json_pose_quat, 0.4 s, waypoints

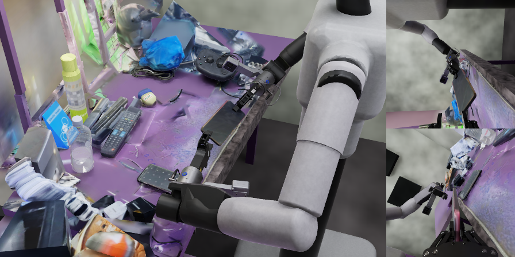R 283 -98 104, 26 96 -7, 45 -18 -87, 10. L 301 114 136, 2 -100 0, 0 0 -100, 39. Camera 27 1017 930, 26 -74 -62, -94 -34 0
{"right": {"position": [0.283, -0.098, 0.104], "rotation": [0.633, -0.725, -0.087, -0.257], "gripper": 0.010}, "left": {"position": [0.301, 0.114, 0.136], "rotation": [0.005, -0.007, 0.705, -0.709], "gripper": 0.039}}

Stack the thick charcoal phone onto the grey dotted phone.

{"right": {"position": [0.300, -0.068, 0.134], "rotation": [0.706, -0.708, 0.003, -0.002], "gripper": 0.000}, "left": {"position": [0.301, 0.113, 0.136], "rotation": [0.004, -0.006, 0.705, -0.709], "gripper": 0.040}}
